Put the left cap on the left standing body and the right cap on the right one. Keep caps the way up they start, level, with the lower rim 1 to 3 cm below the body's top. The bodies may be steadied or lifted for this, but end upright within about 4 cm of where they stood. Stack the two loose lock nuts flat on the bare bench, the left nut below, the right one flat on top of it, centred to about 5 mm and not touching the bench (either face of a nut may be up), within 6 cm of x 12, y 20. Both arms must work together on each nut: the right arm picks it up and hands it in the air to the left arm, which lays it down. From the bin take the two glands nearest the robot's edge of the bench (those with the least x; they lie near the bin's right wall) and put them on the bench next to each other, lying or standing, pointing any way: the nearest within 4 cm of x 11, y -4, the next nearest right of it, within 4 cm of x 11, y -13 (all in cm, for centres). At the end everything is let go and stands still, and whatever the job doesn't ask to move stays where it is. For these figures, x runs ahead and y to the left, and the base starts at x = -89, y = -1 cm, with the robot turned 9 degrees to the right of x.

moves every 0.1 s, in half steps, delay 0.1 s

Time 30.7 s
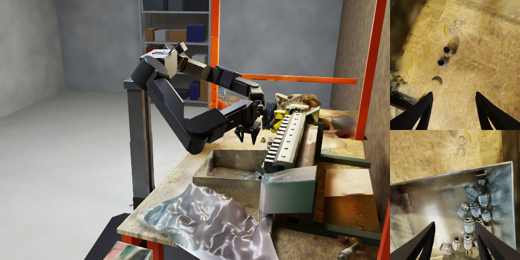C521 R560662630511598518586500449053e502621562 L583673702502588453400500497057e539610783

B505497501
hold
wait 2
L519512517
L540526534
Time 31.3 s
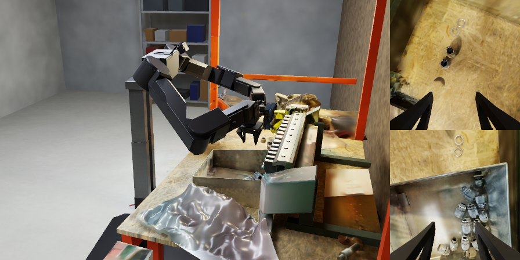C521 R562662629511598518586500450053e504621562 L584673701501588453400500497057e540610782

L556534546
L557532541
L555528527
L553522526
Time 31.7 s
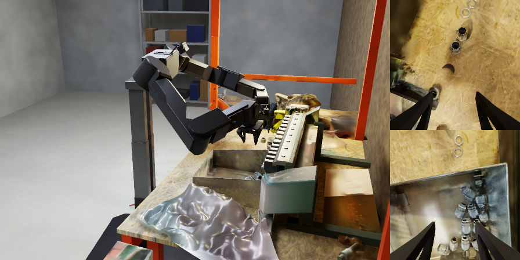C521 R562662629511598518586500450053e504621562 L593681711501589453400500497057e541610781

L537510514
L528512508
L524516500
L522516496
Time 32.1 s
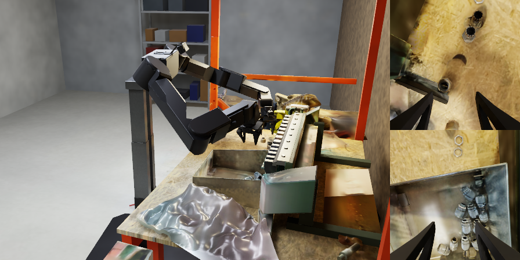C521 R562662629511598518586500450053e504621562 L599685716502589454400500496057e544611777

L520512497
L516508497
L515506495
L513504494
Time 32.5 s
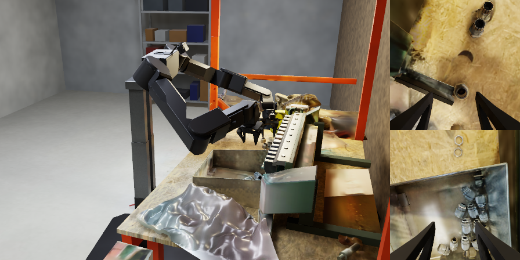C521 R562662629511598518586500450053e504621562 L601689718502589454400500495057e545612774

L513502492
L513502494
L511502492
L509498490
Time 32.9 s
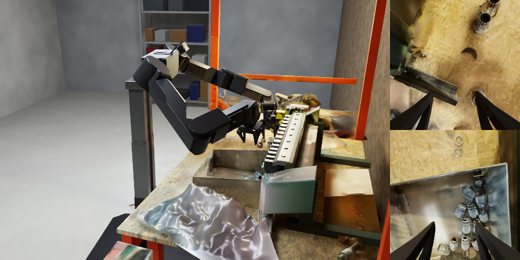C521 R562662629511598518586500450053e504621562 L603692719502589453400499495057e546612772

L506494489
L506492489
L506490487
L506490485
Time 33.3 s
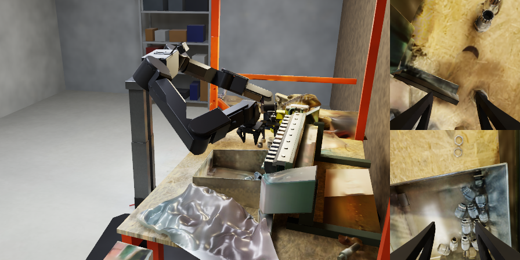C521 R562662629511598518586500450053e504621562 L603692720502589454400499495057e547612771

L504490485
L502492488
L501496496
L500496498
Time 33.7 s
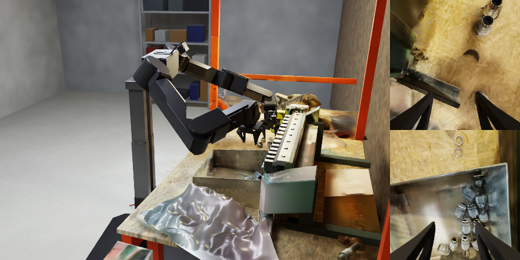C521 R562662629511598518586500450053e504621562 L604691718502588453400500496057e547612771

hold
L502496498
L499496496
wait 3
L483494509500488500500
L466490516500476500500
L455500522498486502500
L455508534499486504500
L469496521500478500500
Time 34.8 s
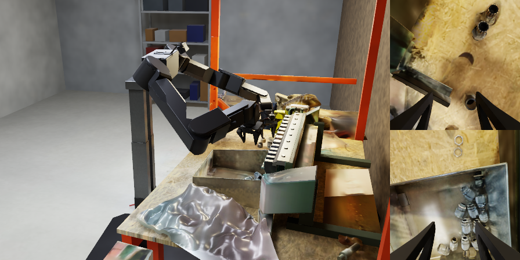C521 R562662629511598518586500450053e504621562 L600690718507589454401500484057e542614778

L462492518498482500500
L468500515498492502500
L476506516500494502500
L480506515500490500500
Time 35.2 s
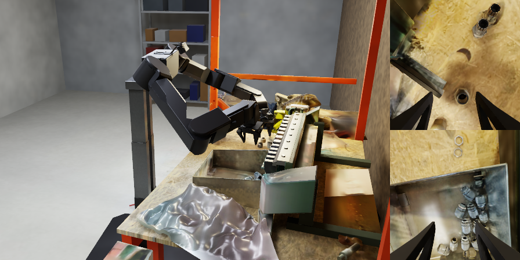C521 R562662629511598518586500450053e504621562 L596689719513588455403501474057e537615784

L475510520500488502500
L473512523501488504500
L477508520498488502500
L477506520498488502500
